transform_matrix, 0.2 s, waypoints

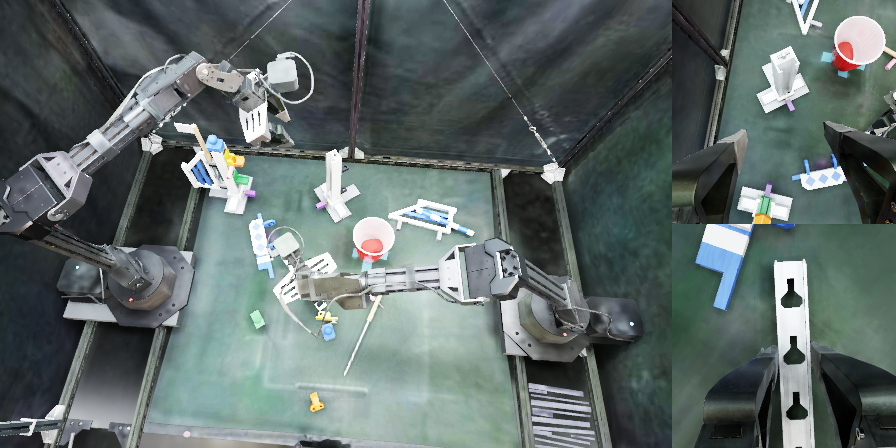R 60 118 29, 38 29 -88, 65 -76 3, 24. L 271 142 329, 13 -56 -82, -97 -23 0, 60. Camera -229 14 984, 42 2 -91, 8 -100 1
right matrix: 0.659 0.649 0.380 0.060 0.580 -0.761 0.291 0.118 0.478 0.029 -0.878 0.029; gripper: 0.024
left matrix: 0.192 -0.973 0.130 0.271 -0.798 -0.232 -0.556 0.142 0.571 0.003 -0.821 0.329; gripper: 0.060

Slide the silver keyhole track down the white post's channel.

right matrix: 0.655 0.658 0.371 0.055 0.570 -0.753 0.330 0.125 0.496 -0.004 -0.868 0.049; gripper: 0.000
left matrix: 0.194 -0.972 0.132 0.271 -0.798 -0.234 -0.555 0.143 0.570 0.002 -0.821 0.329; gripper: 0.061
